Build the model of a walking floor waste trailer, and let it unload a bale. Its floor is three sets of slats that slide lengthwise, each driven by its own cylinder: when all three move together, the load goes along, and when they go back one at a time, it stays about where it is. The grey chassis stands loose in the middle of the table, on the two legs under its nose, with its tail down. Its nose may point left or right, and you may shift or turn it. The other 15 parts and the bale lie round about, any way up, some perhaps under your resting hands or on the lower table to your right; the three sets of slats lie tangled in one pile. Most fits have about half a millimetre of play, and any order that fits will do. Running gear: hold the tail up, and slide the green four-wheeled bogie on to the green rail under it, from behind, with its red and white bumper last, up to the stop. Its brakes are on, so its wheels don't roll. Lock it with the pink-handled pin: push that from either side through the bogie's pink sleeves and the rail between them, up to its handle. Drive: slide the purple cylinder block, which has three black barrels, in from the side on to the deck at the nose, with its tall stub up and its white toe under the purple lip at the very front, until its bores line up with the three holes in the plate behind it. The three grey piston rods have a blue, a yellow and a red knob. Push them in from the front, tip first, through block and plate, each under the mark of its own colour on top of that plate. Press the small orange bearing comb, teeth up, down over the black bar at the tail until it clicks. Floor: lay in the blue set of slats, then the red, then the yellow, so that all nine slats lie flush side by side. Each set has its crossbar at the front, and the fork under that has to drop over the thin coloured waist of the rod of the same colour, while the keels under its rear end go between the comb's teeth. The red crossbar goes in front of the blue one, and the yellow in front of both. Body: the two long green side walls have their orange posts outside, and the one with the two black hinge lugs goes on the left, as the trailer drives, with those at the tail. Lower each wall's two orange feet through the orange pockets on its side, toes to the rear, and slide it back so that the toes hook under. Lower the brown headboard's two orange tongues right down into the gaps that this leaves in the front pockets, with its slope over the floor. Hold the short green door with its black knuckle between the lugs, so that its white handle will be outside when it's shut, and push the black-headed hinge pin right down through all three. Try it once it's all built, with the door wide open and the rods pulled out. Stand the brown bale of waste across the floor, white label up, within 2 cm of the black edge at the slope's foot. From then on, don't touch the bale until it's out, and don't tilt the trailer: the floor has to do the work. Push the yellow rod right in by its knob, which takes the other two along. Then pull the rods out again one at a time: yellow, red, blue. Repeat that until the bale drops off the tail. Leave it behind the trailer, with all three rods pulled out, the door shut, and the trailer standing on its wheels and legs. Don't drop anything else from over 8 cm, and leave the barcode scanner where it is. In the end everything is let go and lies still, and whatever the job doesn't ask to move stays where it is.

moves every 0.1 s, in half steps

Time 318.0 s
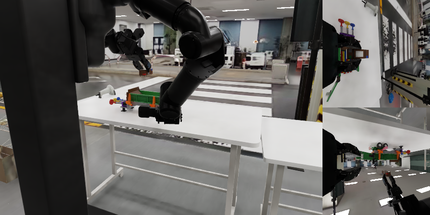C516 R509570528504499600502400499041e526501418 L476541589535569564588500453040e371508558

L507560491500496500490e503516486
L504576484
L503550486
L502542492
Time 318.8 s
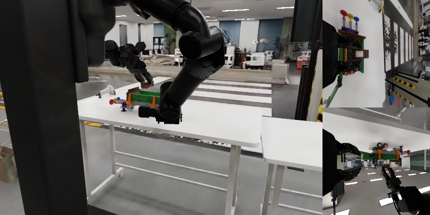C516 R509570528504499600502400499041e526501418 L478559586533569564589500454040e372513553

L499520498
L500518500
L500520500
L502518499
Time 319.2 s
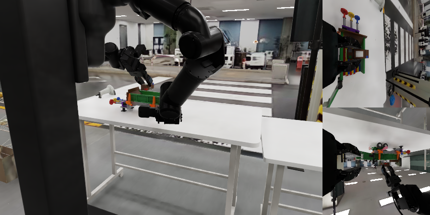C516 R509570528504499600502400499041e526501418 L478562586533569564589500454040e372514553

L500518500
L499518498
L499514498
L500508500e501510490
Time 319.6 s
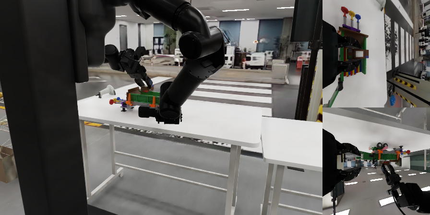C516 R509570528504499600502400499041e526501418 L478564585533569564589500454040e372514552

Le502508492
hold
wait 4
L501504497498500501490
L499508494497500502490
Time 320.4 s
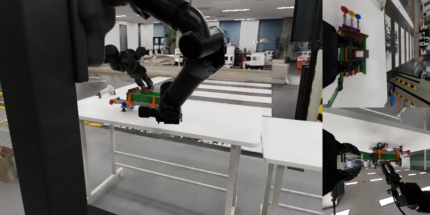C516 R509570528504499600502400499041e526501418 L478565585533570564589500454040e372515551

L499512494
L498516497
L499512498
L499514498
